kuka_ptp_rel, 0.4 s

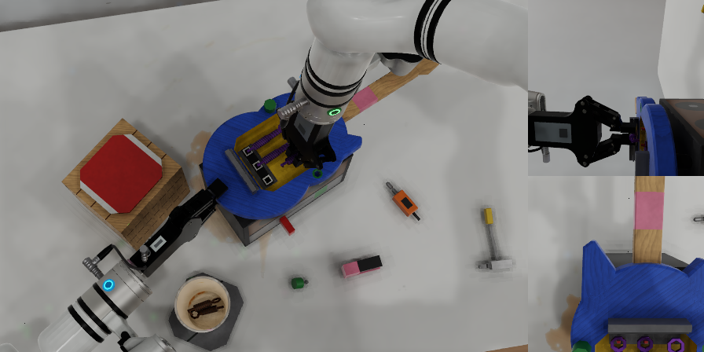R joints 92 81 1 55 136 -61 -79, 379 -90 175, -7 15 -99, -93 -36 1, 8. L joints -25 -110 164 28 -32 72 -287, 360 17 151, 54 -84 0, 0 0 -100, 18. Camera 109 15 1037, 28 -6 -96, -22 -97 0

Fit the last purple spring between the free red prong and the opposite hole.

R: PTP_REL {A1 -0.04, A2 0.95, A3 -0.86, A4 0.71, A5 -0.81, A6 1.74, A7 1.10}
R: GRIP(0.0)
L: GRIP(0.0)
